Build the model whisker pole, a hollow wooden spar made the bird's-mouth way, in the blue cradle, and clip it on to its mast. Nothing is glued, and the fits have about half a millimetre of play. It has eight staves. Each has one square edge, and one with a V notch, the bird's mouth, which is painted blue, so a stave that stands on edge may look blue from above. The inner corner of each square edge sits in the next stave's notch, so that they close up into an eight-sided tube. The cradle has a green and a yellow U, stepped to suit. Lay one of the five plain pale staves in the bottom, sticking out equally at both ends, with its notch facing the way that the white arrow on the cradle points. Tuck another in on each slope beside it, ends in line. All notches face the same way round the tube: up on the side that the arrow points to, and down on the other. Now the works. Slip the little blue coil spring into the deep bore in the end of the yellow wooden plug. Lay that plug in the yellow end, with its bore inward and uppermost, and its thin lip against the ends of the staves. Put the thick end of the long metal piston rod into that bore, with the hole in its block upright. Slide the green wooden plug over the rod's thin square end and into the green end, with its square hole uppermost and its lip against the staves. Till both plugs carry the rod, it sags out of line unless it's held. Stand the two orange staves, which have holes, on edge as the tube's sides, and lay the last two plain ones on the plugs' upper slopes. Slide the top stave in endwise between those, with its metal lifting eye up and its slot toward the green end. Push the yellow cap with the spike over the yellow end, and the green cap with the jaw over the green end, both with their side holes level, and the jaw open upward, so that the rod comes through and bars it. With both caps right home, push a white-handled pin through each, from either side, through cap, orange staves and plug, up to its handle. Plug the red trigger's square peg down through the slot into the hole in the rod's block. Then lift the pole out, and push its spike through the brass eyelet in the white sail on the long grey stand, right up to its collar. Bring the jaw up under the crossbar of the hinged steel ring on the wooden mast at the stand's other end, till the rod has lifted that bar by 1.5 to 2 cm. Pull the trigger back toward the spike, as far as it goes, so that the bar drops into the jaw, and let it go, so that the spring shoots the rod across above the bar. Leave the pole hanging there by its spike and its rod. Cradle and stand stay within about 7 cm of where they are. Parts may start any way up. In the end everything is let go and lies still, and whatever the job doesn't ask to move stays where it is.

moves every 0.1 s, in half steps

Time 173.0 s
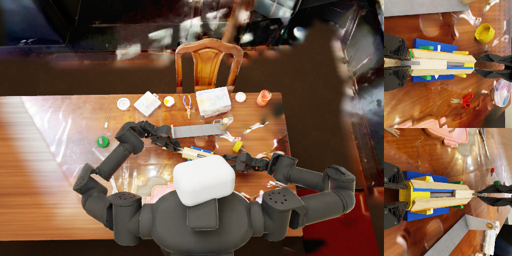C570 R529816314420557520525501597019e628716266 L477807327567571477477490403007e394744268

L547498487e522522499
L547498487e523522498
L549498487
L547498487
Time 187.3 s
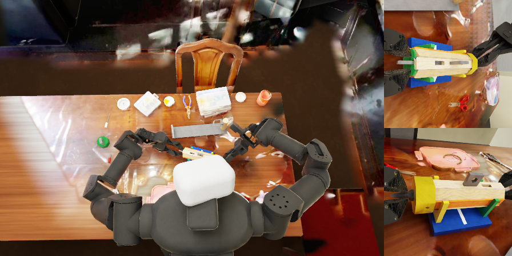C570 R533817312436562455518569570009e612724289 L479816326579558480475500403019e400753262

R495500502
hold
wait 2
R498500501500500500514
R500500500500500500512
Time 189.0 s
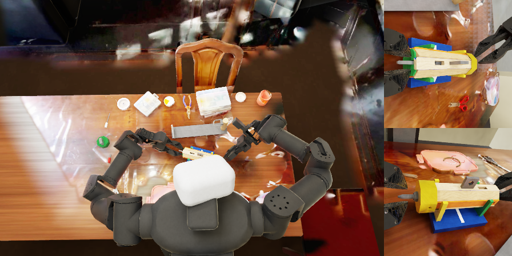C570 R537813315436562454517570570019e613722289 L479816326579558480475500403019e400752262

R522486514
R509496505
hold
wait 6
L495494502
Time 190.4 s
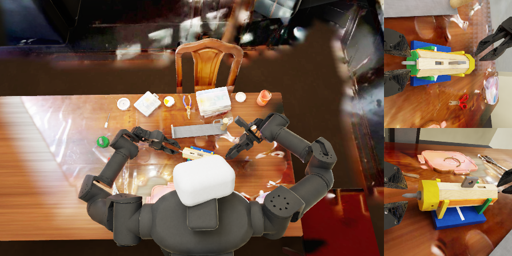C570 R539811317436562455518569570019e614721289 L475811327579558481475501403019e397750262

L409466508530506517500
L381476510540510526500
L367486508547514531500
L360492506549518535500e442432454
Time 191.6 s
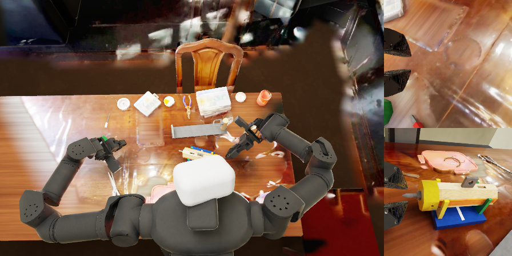C570 R539811317436562455518569570019e614721289 L398808333518594530420531449019e370711242

L357514510527520549500
L378514507521520547500
L392516505517518543500
L424514502510512531500
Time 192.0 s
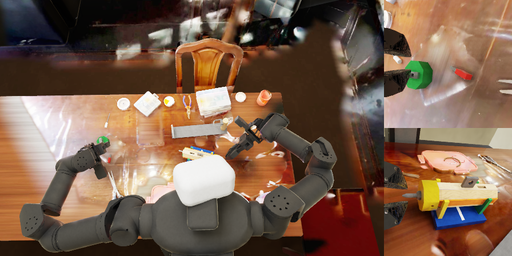C570 R539811317436562455518569570019e614721289 L370811335489588546406506467019e372715233

L451512498505508520500
L476506500502504510500
L492506497
hold
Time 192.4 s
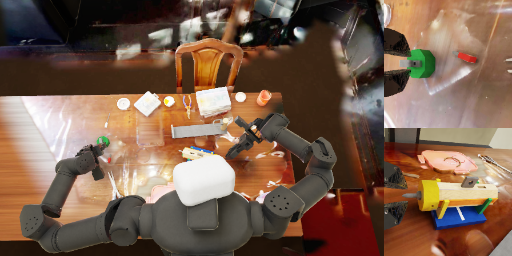C570 R539811317436562455518569570019e614721289 L365813335485587547405500469019e372715233

hold
hold
hold
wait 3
L500500500500500500540
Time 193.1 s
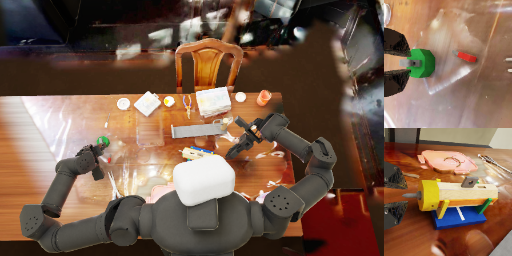C570 R539811317436562455518569570019e614721289 L365813335485587547405500469023e372715233

L500500500500500500540
L500500500500500500540
L500500500500500500535
L500500500500500500524
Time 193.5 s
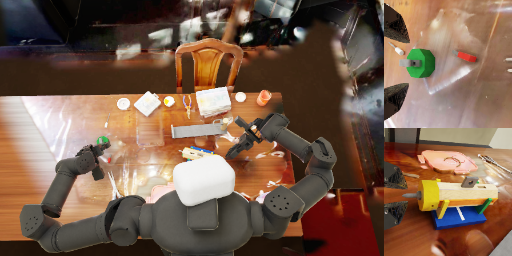C570 R539811317436562455518569570019e614721289 L365813335485587547405500469070e372715233

L500500500500500500515
L500500500500500500506
hold
hold
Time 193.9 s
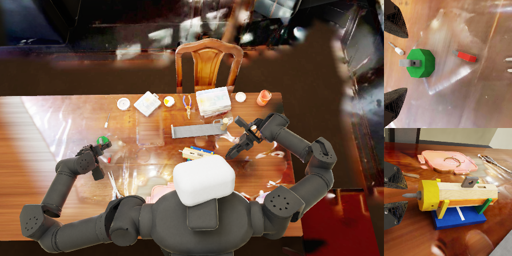C570 R539811317436562455518569570019e614721289 L365813335485587547405500469080e372714233

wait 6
L497512508
L496526515
L493538519
L493546519
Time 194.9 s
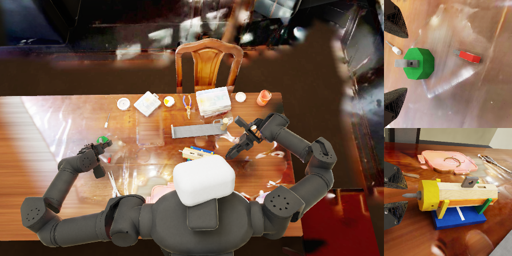C570 R539811317436562455518569570019e614721289 L364818339485586548405500469080e371714238

L491546519
L493544519
L499536518
L502528514
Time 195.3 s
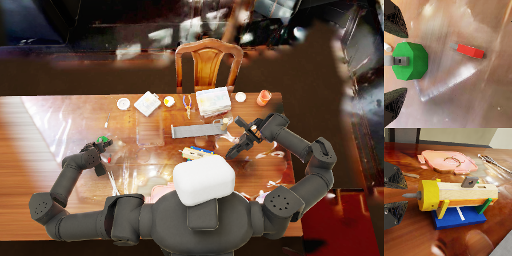C570 R539811317436562455518569570019e614721289 L362826342484587547405499469080e373720243

L501518513
L501514506
L502508504
L504504500
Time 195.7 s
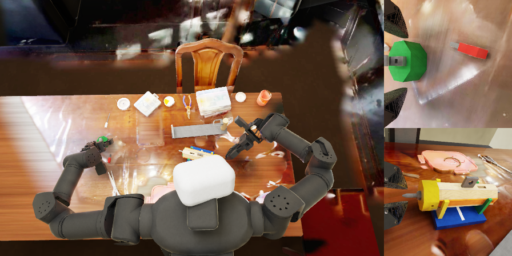C570 R539811317436562455518569570019e614721289 L362828344484587547405500469080e374724244

L504502498
L504502498
L504502498
L504502498
L504502498
L504502498
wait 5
L500500500500500500460
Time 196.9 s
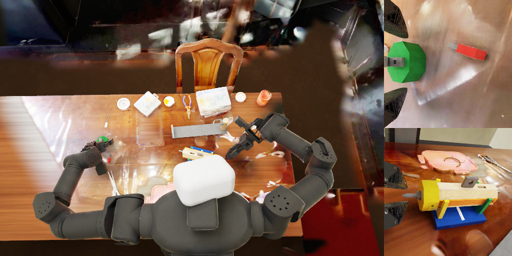C570 R539811317436562455518569570019e614721289 L362828343484587547405500469080e374724244

L500500500500500500460
L500500500500500500460
L500500500500500500460
L500500500500500500460
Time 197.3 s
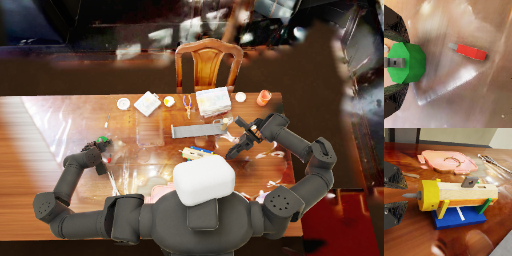C570 R539811317436562455518569570019e614720289 L362828343485587547405500469063e374724244

L500500500500500500460
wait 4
R497498499508502503508 L500494500
R497496497519504507508 L500490500
R492492493535508515507 L506474499498498496490
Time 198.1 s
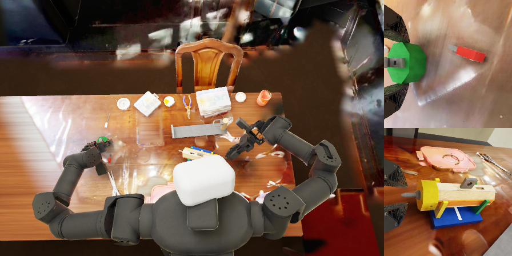C570 R539811317434564460517565574025e617720286 L363827343485587547405501469063e374723244

R489490490548512520500 L513460501499496494490
R488498479557514520500 L542454501496492482490
R487508475563514518500 L570456495490488469490
R488520468559512513500 L598460493485484456490
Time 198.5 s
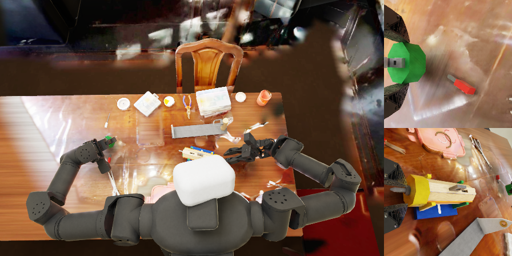C570 R536810317422563500520524595027e628714267 L375819341499592540409516461063e373719244

R491530467552512509500 L612466491482480451490
R492526473537510505500 L620472494479476448490
R498522477522506501500 L623478490474476448490
R499510492512502501500 L626482491471476450490
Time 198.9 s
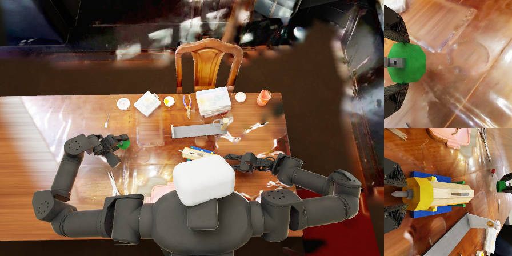C570 R534814314421558520525500597027e629714261 L401814338528592526429538441063e375725247

R500506496 L627486489467478451490
L630494487464478455490
L630498487460478456490
L634504485456480456490
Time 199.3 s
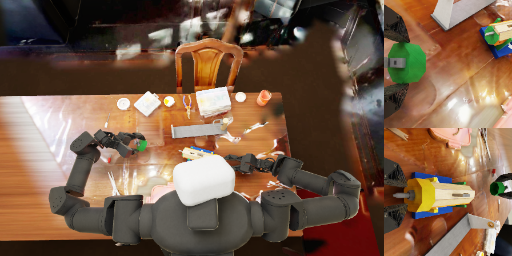C570 R534815313421557520525500597027e629714261 L427812334555583508453538420063e382736252

L632508486455482459490
L634514485451484461490
L635516483449486464490
L625516485452490467490
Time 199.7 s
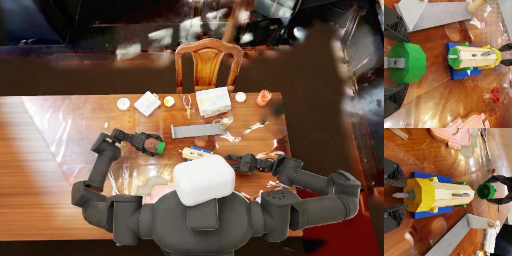C570 R534815313421557520525500597027e629715261 L453815331576564489471517406063e394748259

L613514488456494471490e576552538
L578512493467494480490
L556506499478496486490
L522504499489498496490
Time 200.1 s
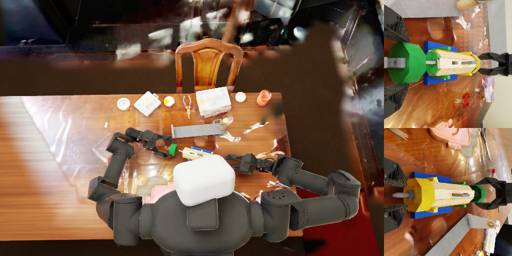C570 R534815313421557520525500597027e629715261 L468817329584551479476500403063e404755264

L509500500
hold
hold
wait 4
R495502502 L508500499
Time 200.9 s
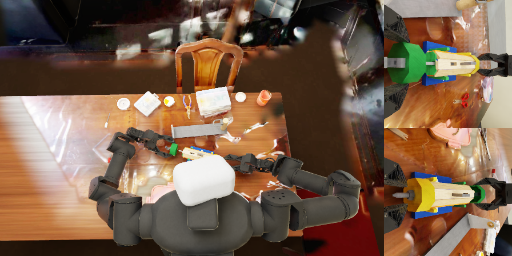C570 R534815313421557520525500597027e629715261 L469817329584550479476500403063e405755264

R488504503 L514500496
R485506505 L521500493
R485504505 L525500493
R487502506 L527500492
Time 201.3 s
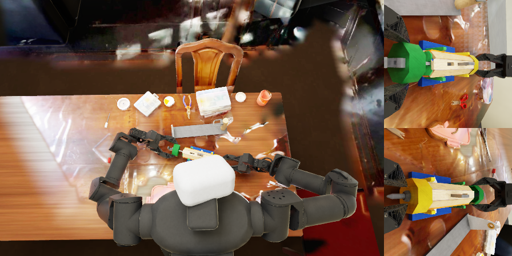C570 R531816314421557520525500597027e628716262 L472817328584551479476500403063e405756263

R489498505 L527500492
R494498505 L525500493
R497496503 L524500494
R500498504 L517500494
